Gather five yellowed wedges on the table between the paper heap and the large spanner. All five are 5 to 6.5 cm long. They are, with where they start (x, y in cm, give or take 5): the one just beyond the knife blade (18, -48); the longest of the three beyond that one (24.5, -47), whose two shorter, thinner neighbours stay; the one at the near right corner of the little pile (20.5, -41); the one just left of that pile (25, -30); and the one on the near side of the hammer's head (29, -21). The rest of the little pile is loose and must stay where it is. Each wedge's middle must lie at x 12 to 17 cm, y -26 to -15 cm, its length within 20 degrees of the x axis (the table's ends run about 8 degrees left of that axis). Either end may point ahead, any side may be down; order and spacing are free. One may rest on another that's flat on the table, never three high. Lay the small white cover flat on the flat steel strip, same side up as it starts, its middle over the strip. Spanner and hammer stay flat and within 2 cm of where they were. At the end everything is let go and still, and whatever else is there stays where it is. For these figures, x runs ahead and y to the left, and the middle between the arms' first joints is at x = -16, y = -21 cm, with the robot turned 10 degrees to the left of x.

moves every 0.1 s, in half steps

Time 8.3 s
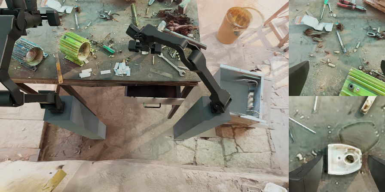C570 R505730406503595531599501488051 L389663409502564577600499498086

R500502500500500500495
R500500500500500500495
R500500500500500500496
R500502500500500500495
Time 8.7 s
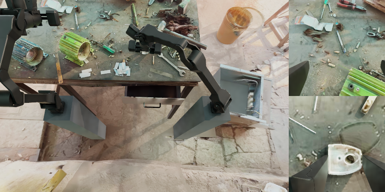C570 R505731406503595531599501488039 L389663409502564577600499498086

R500502500500500500495
R500500500500500500495
R500500500500500500495
R498500500500500500495
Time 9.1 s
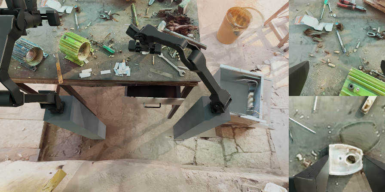C570 R505731406503595531599501488037 L389663409502564577600499498086

hold
R502486500500500500495
R504468497500500500508
R522460463
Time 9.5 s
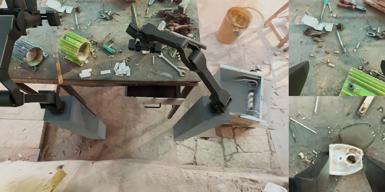C570 R506727405503595531599500489036 L389663409502564577600499498086

R538462432
R556480406
R562492397
R566508394
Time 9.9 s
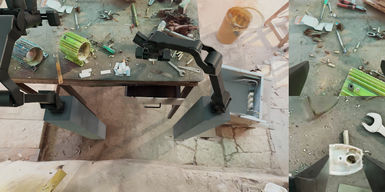C570 R517722387503595531599500489036 L389663409502564577600499498086

R564516394
R550522417498500500500
R537526438
R520526468
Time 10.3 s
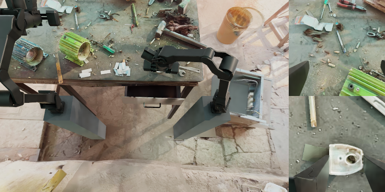C570 R526726371503595530599500489036 L389663409502564577600499498086

R509528482
R501520496
R502516498
R500506500
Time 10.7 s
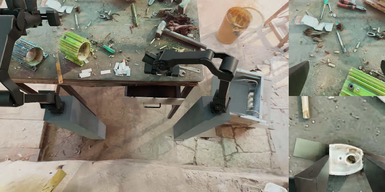C570 R527730370503595530599501489036 L389663409502564577600499498086

hold
hold
hold
R500500500500500500517
R500498500500500500517
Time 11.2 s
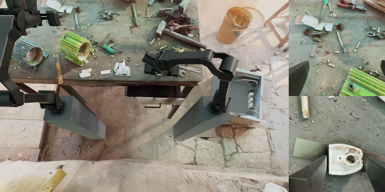C570 R527730370503595530599501489049 L389663409502564577600499498086

R500498500500500500510
R500500500
hold
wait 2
R502480502500502500500
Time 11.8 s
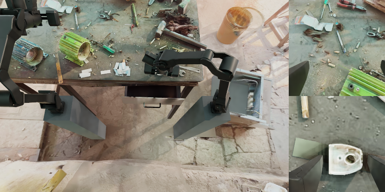C570 R527729370503595530599501489052 L389663409502564577600499498086

R507460503500504500500
R546446518500522500495
R589446532498542500495
R620464543496558501495
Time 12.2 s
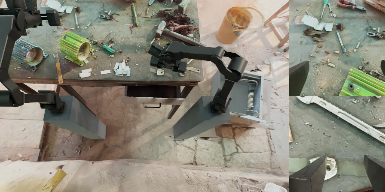C570 R538720375509595529595500469045 L389663409502564577600499498086

R631482547496562501495
R631500545496560501495
R624510544496558503495
R585518531498540502495
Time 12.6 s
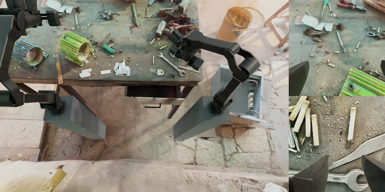C570 R563720384519596521575500434033 L389663409502564577600499498086

R548522517498524502495
R518512507500510500495
R507504503500504500495
hold
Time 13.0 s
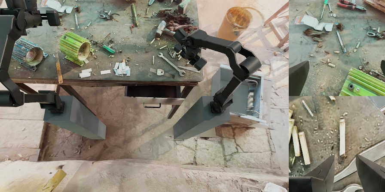C570 R567722385520596519570500428028 L389663409502564577600499498086

hold
R498500500500498500495
hold
hold
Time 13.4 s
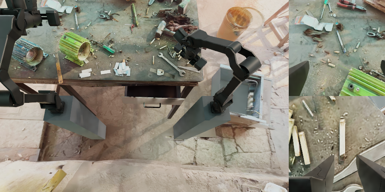C570 R567722385520596519570500429025 L389663409502564577600499498086

hold
hold
R507508507
R513518516
R516528519
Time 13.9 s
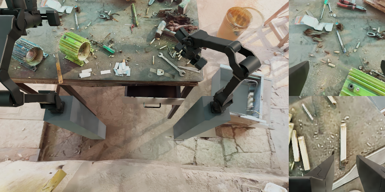C570 R569724387520596520570500429025 L389663409502564577600499498086

R518536519
R512532512
R505526505
R500518500
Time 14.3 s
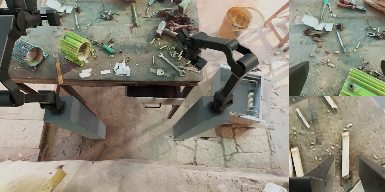C570 R571729389520596519570500429025 L389663409502564577600499498086

R502514498
R502508498500500500495
R500504500500500500495
R500502500500500500495
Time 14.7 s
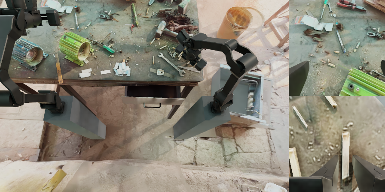C570 R571731389519596520570500429018 L389663409502564577600499498086

R500502500500500500495
R500502500500500500495
R500500500500500500496
hold
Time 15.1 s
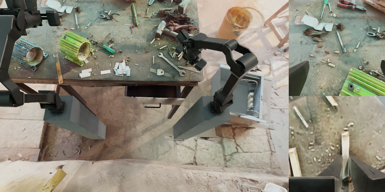C570 R571731389519596520570501429007 L389663409502564577600499498086

hold
hold
hold
R496484499500500500495
R492468500500498500495
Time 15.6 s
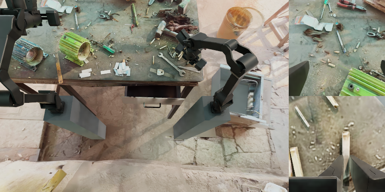C570 R570729389519596520571500429006 L389663409502564577600499498086

R452456503500484500495
R417454503500470500508
R383464504502458502500
R374478503500454500500
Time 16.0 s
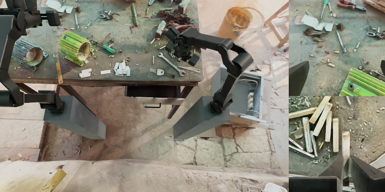C570 R553722390515596523584501446006 L389663409502564577600499498086

R366490503500452500500
R364494503502450500500
R366504503502450500500
R366512503502452500500
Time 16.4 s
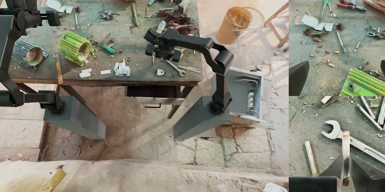C570 R526722390506596527597500478006 L389663409502564577600499498086

R391520502500462500500
R414526500500470500500
R451526501500482500500
R476526501500490500500
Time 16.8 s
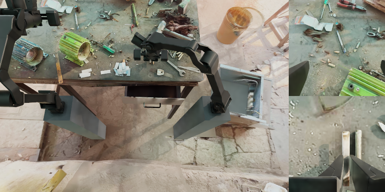C570 R512728390501596527600500496006 L389663409502564577600499498086

R492520501
R498516500
R500508500
hold
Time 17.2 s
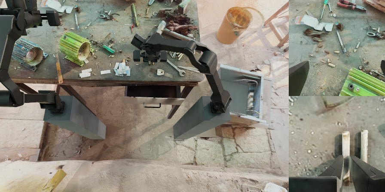C570 R511731390501596527600500497006 L389663409502564577600499498086

hold
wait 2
R500498500500500500514
R500498500500500500513
R498498500500500500507
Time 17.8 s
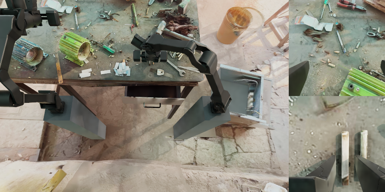C570 R511730390501596527600500497019 L389663409502564577600499498086

hold
hold
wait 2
R502482500500502500500
R505462503500506500500
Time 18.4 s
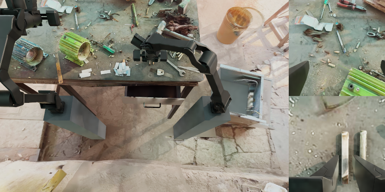C570 R511728390501596527600500496016 L389663409502564577600499498086

R517452517498528502500
R532454531498550502500
R544468541498564502505
R545482542496568503505
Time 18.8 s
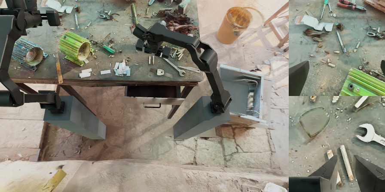C570 R517720397509596525593501463019 L389663409502564577600499498086

R547492544496570503505
R547494544496572503500
R544500541496568503500
R542502539496564503500
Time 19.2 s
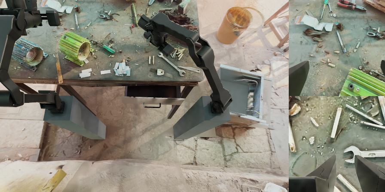C570 R526720405518597516564501423021 L389663409502564577600499498086

R528510527498544500500
R517516515498526500500
R505510505500510500500
hold
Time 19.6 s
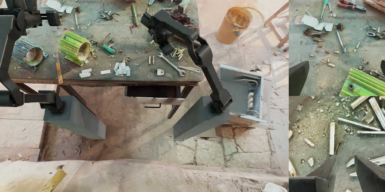C570 R530722408521597512551500414021 L389663409502564577600499498086

hold
hold
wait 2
R505508513497502507500
R508514523494504511500
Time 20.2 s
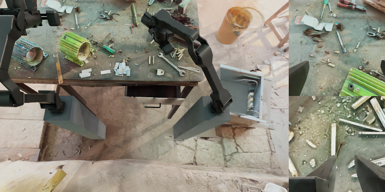C570 R530723410519598511549500413021 L389663409502564577600499498086

R514526532492504512500
R512534532492504512500
R506532521498502509500
R502528510
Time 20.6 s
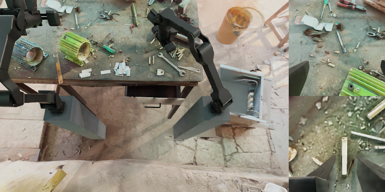C570 R532729415512599507547500412021 L389663409502564577600499498086

R500518502
R500512500
R502508500498500500495
R500502498498500500495
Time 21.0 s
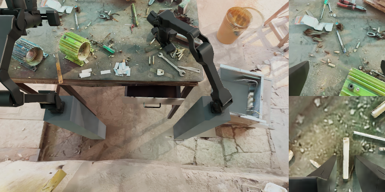C570 R532731415512599507547500412016 L389663409502564577600499498086

R500500500500500500495
R500500500500500500496
R500502500500500500495
hold
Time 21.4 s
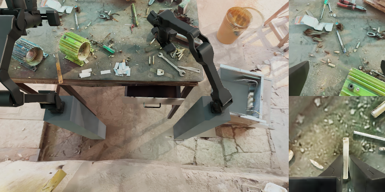C570 R532731415512599507547500412008 L389663409502564577600499498086

hold
hold
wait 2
R500500500500500500495
R500500500500500500495
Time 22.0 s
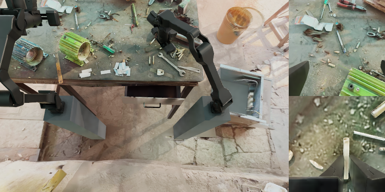C570 R532731415512599506547500412005 L389663409502564577600499498086

hold
hold
hold
R500500500500500500508
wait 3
R498484498
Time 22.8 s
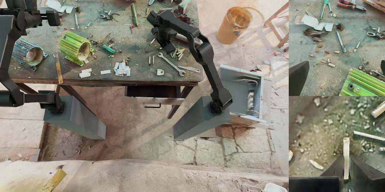C570 R532731415512599507548500412004 L389663409502564577600499498086

R497468496500496500500
R478460482502474500500
R461464465502456500500
R444476453502440500500
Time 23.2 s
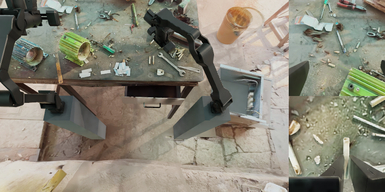C570 R527724410510599509565500424004 L389663409502564577600499498086

R442484450500436500500
R444494450500434498500
R443498448502434498500
R441506448502436500500
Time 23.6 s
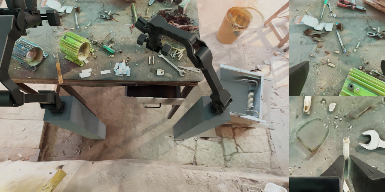C570 R515723400505599513592500460004 L389663409502564577600499498086

R442512450502436500500
R453518458502448500500
R463520468502458500500
R481524483500476500500
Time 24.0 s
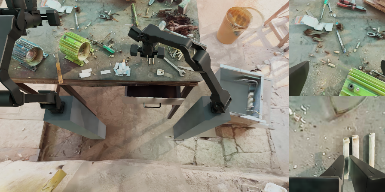C570 R507727392500599514600501493004 L389663409502564577600499498086

R490524492500488500500
R497520496
R500516498
R498508500
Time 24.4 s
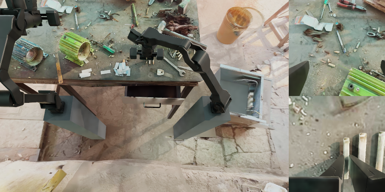C570 R506730391500599514600501496004 L389663409502564577600499498086

hold
hold
hold
hold
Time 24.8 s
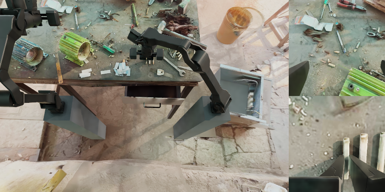C570 R506731391500599514600501496004 L389663409502564577600499498086

R500498500500500500514
R500496498500500500512
R502498500500500500507
hold
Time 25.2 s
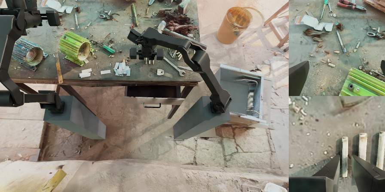C570 R506730391500599514600501496014 L389663409502564577600499498086

hold
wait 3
R502484500
R504468499
R537454501502516500500
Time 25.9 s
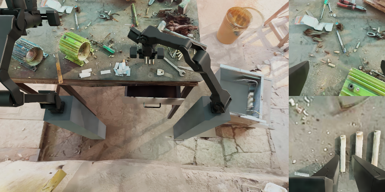C570 R507726391500599514600501496015 L389663409502564577600499498086

R572448505506530497500
R607462506507542497506
R623476503509546496506
R631492504509550496506
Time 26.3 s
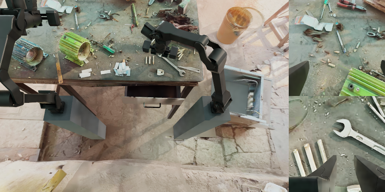C570 R528719392507598519595499468020 L389663409502564577600499498086

R629498504509550496500
R619506504507546497500
R611512504507542497500
R574518502506528499500
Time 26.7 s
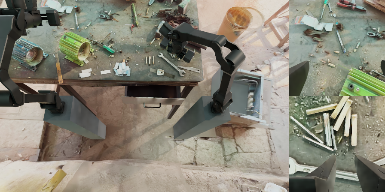C570 R551720393516596521581499441022 L389663409502564577600499498086

R541522500504516499500
R514512499502506500500
R506504501
hold
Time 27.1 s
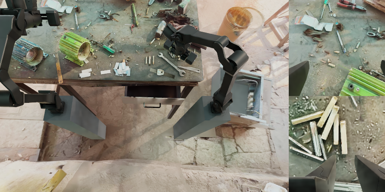C570 R554722393517596522578500438022 L389663409502564577600499498086

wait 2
R505516503500496500500
R507534507500490500500
R507540505500490500500
R505538503500494500500
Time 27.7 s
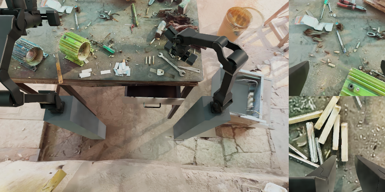C570 R555728394516596523581500442022 L389663409502564577600499498086

R502528502
R500520502
R500510500498500500495
R500504500498500500495
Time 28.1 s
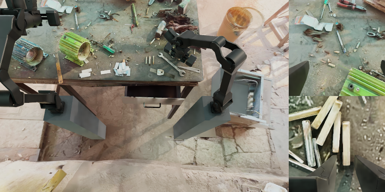C570 R556731394516596522581500442016 L389663409502564577600499498086

R502500500500500500495
R502502500500500500496
R500502498500500500495
hold
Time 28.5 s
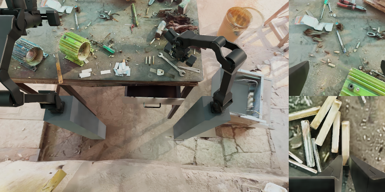C570 R556731394515596522581500442008 L389663409502564577600499498086

hold
hold
hold
hold
R500500500500500500495
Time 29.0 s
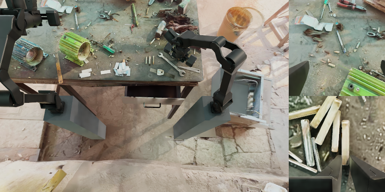C570 R556731394515596522581500442008 L389663409502564577600499498086

R500500500500500500495
R500500500500500500495
R500500500500500500495
R500500500500500500495
R500500500500500500508
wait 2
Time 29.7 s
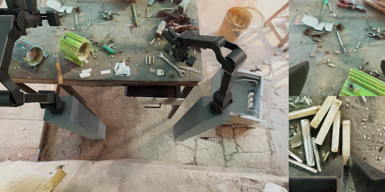C570 R556731394515596522581500442006 L389663409502564577600499498086

hold
R498484500
R496468501500498500500
R459456498500486500500
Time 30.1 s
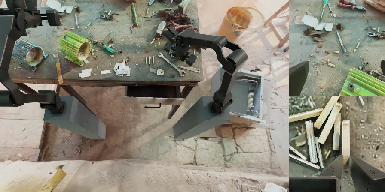C570 R554727394515596522582500443006 L389663409502564577600499498086

R425456492500476500500
R392466488500468500500
R381478486500464500500
R373488485502462500500
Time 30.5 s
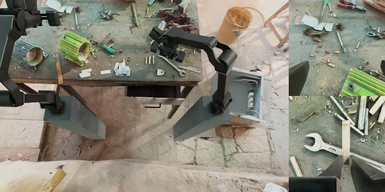C570 R533721391509596526593501463006 L389663409502564577600499498086

R373496483502462500500
R373508485500462500500
R375514487500462500500
R402524490500470498500
